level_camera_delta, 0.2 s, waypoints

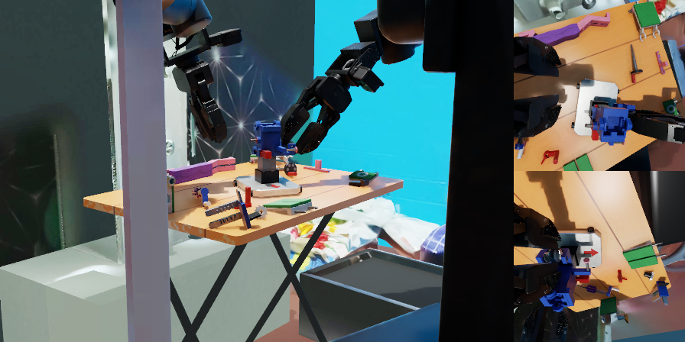R 75 215 1379, -60 75 -27, -70 -66 -27, 21. L -90 198 1369, 31 94 16, 46 0 -89, 29. Camera 311, 0 20 98, 100 0 0

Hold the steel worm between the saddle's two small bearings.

R497499500500500500479 L500500500500500500501
